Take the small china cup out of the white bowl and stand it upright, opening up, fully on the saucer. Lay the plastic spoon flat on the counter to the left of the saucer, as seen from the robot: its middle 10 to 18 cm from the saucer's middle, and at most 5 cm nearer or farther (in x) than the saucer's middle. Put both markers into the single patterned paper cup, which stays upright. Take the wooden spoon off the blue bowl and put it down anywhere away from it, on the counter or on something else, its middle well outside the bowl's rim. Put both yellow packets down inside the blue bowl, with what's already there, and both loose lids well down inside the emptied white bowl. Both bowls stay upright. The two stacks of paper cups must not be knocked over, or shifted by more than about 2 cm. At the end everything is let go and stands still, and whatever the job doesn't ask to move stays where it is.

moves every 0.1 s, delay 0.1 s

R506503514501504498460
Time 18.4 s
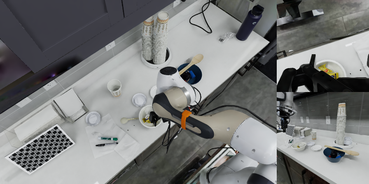C564 R522748326499594466409485461088e598655261

R512506527502509497460
R513506529503509497461
R515507537504511496472
R516507542504512495482
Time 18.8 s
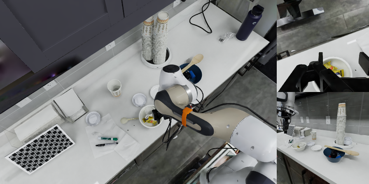C564 R524749331498594467407487467060e597655262

R517507548505514494492
R513505539504511495500
R513505540504512495500
R514506542504513494500
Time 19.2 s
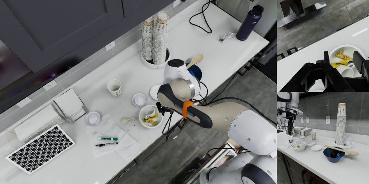C564 R529752341498595470403491477046e595655266

R517507547505514494500
R514505539504511495500
R514506541504512495500
R515506543504513495500
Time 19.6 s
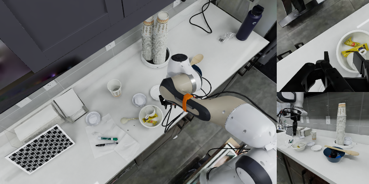C564 R534754352498596473401495489046e593655270

R517507548505514495500
R514505539504511496500
R515506540504512495500
R516506543504513495500
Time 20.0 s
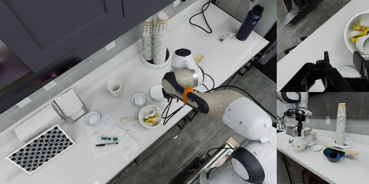C564 R538756362498597476400498501046e591656275

R518507548505515495500
R514506540504511496500
R515507541504512496500
R516507543504513495500
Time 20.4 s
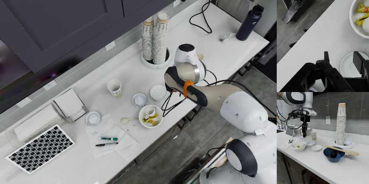C564 R543758374498598480401500514046e589658281

R518507548505515495500
R515505540504511496500
R516506541504512496500
R516507543504513496500
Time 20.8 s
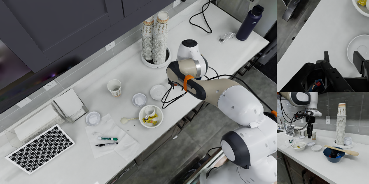C564 R548760384498599483403502525046e587659286

R519507548505515495500
R515506540504511496500
R516507541504512496500
R517507544504513496500
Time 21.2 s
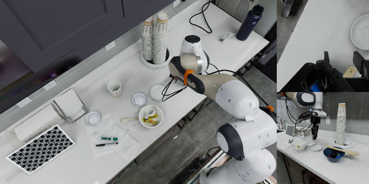C564 R552762394498599487407503536046e586661292

R519508549504515496500
R515506540503511497500
R516507542503512497500
R515507544504513497500
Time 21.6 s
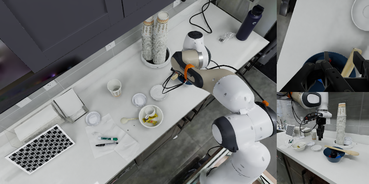C564 R557764404499599490412504547046e584664299

R517508549505515498500
R513506540504512498500
R513507541503512499500
R512507541503513499500
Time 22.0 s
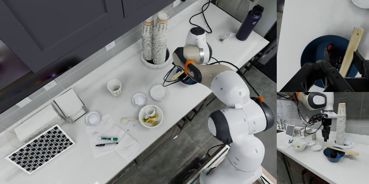C564 R562766415500600494418504557046e583668305

R512507542504513500500
R510507540504512500500
R506505530503509501500
R504504526502508501500
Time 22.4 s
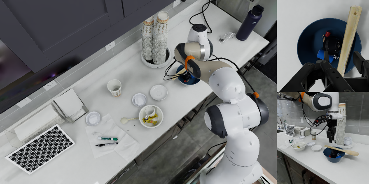C564 R567768425501600497425503566046e582672311

R503502523502507501500
R503501521502507501500
R503501519502507501500
R502502517501506501500
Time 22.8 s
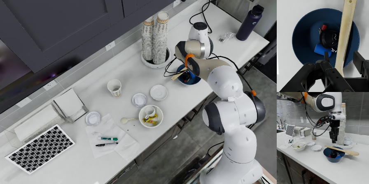C564 R569769430501600498429502570046e581675314

R502502516501505501500
R501502516501505501500
R502502515501505501500
R501501513501505501500
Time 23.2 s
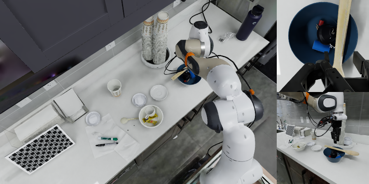C564 R570770433501600499431501572046e581677316

R500500510500504502500
R499500507500503502500
R499499505
R498499504
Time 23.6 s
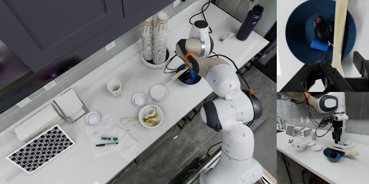C564 R570770435501600500432501574046e581678318

R498499504
R499500503
hold
hold
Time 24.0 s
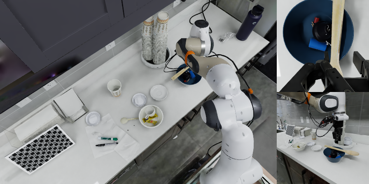C564 R570770436500600501434499575046e581679318

hold
hold
hold
hold
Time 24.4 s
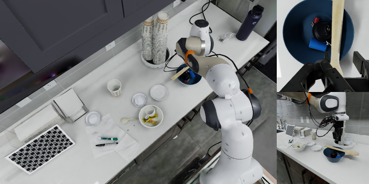C564 R570770436500600500434500575046e581679319

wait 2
R502508500504500502500
R503517500509500504500
R506527500513500506500
R508533496516499507500
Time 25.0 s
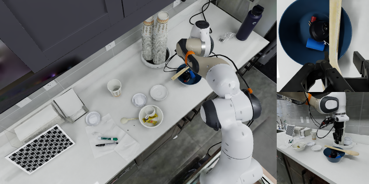C564 R570773438498600504435496576046e581679319

R507531492515497507500
R504526489513497506500
R500521489509496505500
R496518491506496503500
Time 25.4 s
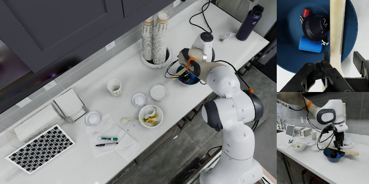C564 R573785440492598517437481575046e582678318

R495512492504496502500
R496509495504496501500
R497505496503496501500
R498503497503497500500
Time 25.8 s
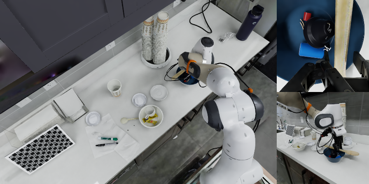C564 R572788439490598518437480575046e582678318

R498502497503497500500
R498501497503497500500
R498501497503497500460
R498501497503497500460
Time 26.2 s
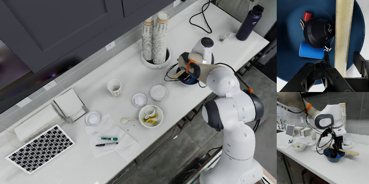C564 R572788439490598519437479575045e582678318

R499501496502497500460
R500499496501498500468
R500497496501498501477
R500497496500499501478
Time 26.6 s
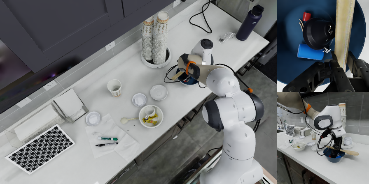C564 R571789439490597521435478573023e583678318

R500497497500500500478
R500497499
hold
hold
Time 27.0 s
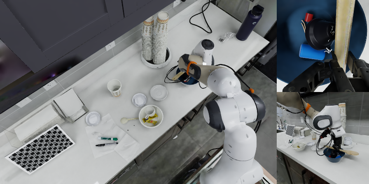C564 R572789438489597521435478572023e583677317

hold
R500491500
R500480500
R510475494500497500490
R521473486499494499490
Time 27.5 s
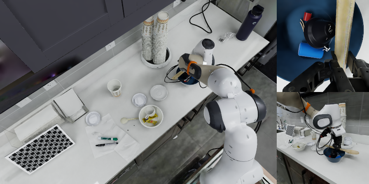C564 R571786438489597522435476572023e584676316

R535479479498492499490
R545486474497491499490
R549491472497490499490
R535495478498492500490
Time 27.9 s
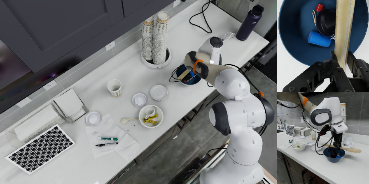C564 R580780435488597521430477567023e587672311

R533498481498492500490
R533500483498492501490
R539502483498491501490
R533501487498493501490
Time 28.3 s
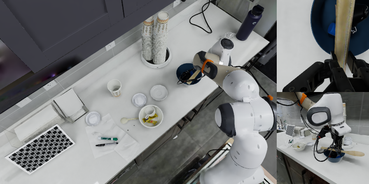C564 R593780429487597520424478561023e592669308

R535505492498492501490
R536509497499491501490
R540513500499491501490
R530512502499493501490
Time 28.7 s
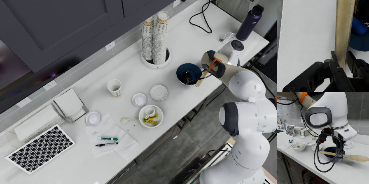C564 R605781427486597519419477554023e595669308

R526521511498493501490
R520529520498492501490
R518533527498491501490
R515541530499494501490
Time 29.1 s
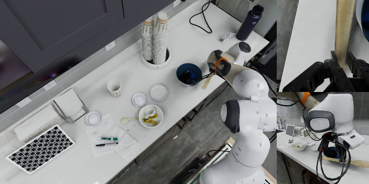C564 R612786427484597517415478549023e598672312

R512546531499496501490
R507537527
R505534523
R503531520
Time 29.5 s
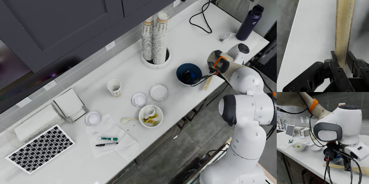C564 R614796431483597515414478546023e599678319

R503526517
R504522515
R504515514
R504510514
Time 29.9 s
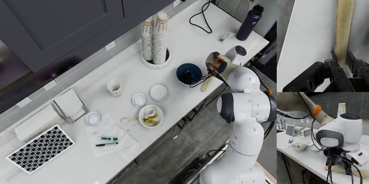C564 R614803432483597515414478546023e599681322

R504506513501500500518
R500500500500500500518
R500500500500500500518
R500501499500500500509
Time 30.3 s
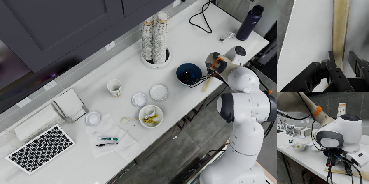C564 R614803432483597515414478546036e599681323

R501501499
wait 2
R503484497
R506468495
R499455487500497497537
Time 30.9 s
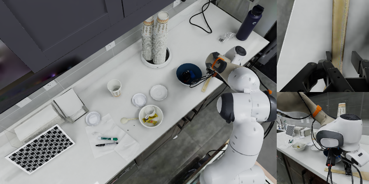C564 R614802432483597515414478546041e599680322

R492449478498494495537
R480458470497492493534
R470469466496492493525
R465480464496493492515
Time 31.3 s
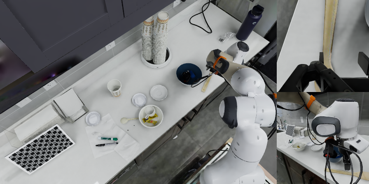C564 R610788429485598516410480540067e597674314

R473489469496495493506
R475493471497496493500
R475494473498496493500
R472495473498495492500
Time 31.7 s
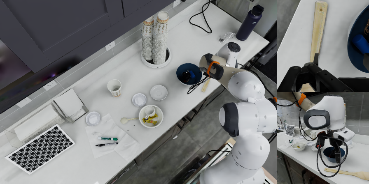C564 R598784420489599512406485532078e594668306

R477495479499496493500
R474495480499496493500
R473495479500496493500
R469496478500495492500
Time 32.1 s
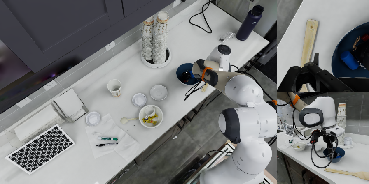C564 R589784413492599510404490526078e591665301

R475496482500497493500
R473496482500496493500
R472496482500496493500
R468497480500495493500
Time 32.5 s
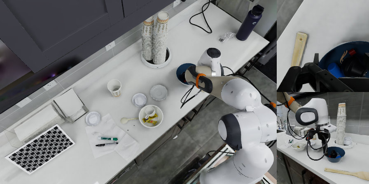C564 R579783407497600508402495519078e589663297

R473497484500496494500
R472497483500496493500
R471497483500496493500
R468497481499495492500
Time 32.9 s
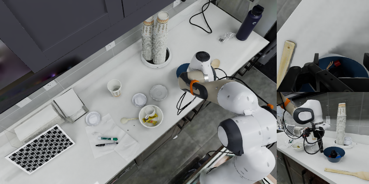C564 R568783401501600507401500512078e588662294

R474496484499497494500
R473496483498497493500
R473495482498496493500
R469495480498495492500
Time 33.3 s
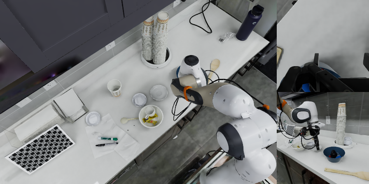C564 R557783395504600507400504505078e586661292

R475495483498496493500
R474495483498496493500
R473495483498496492500
R469494481498496492500
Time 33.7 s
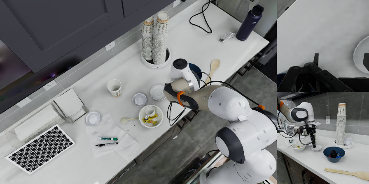C564 R545783387509600504400509496078e583661290

R474494486499497493500
R472493487499497493500
R472492488499496492500
R467491487498495491500
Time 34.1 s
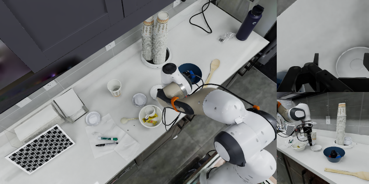C564 R535783380512599503401512489078e581661288

R472492492499497492500
R470492492499497492500
R469494492499496492500
R465495491498496491500
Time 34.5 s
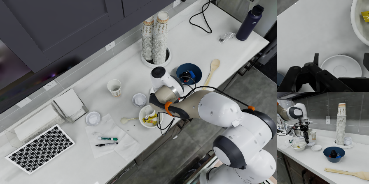C564 R527781374516599502403516483078e579661287

R470497495499497492500
R468497495498497492500
R467497495498497492500
R467496496498497492500
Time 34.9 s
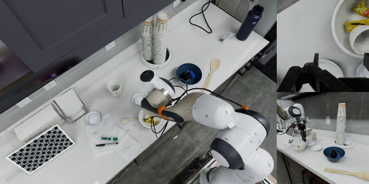C564 R517780367520598500405519475078e576661287

R468496497499497492500
R477497502500499493500
R482498504501500494500
R485498506501500494500
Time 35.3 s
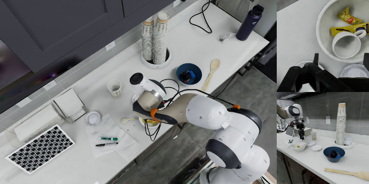C564 R508778362523597499407522469078e572663289

R486498506501500494500
R487498506501500495500
R487498506501501495500
R489499507501501495500
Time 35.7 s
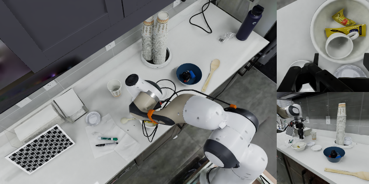C564 R504778360525597498409523466078e570664289

R489499507501501495500
R489499507501501495500
R491499507501501495500
R493499509501502495500
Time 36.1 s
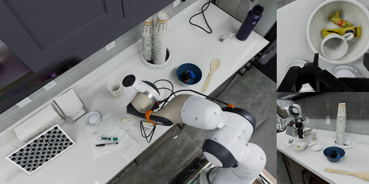C564 R502778359526597498409523465078e569664290

R495499510502502495500
R497500511502503496500
R497500511502503496500
R498500511502503496500
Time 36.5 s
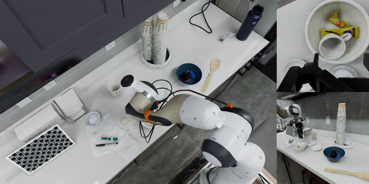C564 R501777358526596498410524464078e568665290

R498500511502503496500
R497500510502502497500
R496500508
R497499505
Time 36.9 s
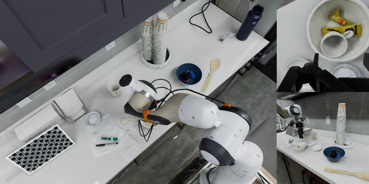C564 R501778360529596498410527466078e567666291

R499499502
hold
R502498499
R502499499
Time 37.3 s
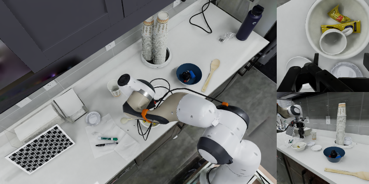C564 R500778361530595499410528467078e566667292

R502499499
R502499499
R502499499
R502499499
R502499499
R502499499
R502499498
R502499498
R502499498
R502500498
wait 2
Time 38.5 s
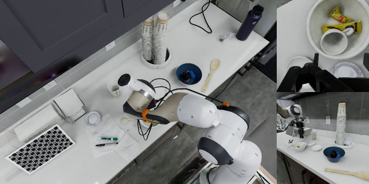C564 R500777361530595499410528467078e566666292

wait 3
R498500501
R502511503499500501500
R506522505498499502500
R509532505498499503500
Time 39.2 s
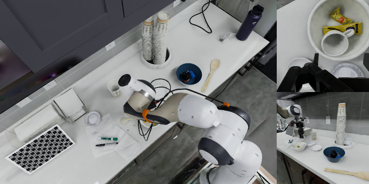C564 R501778361530595499410528467078e567666292

R509538505498499503500
R507536503498499503500
R504532503
R502526502
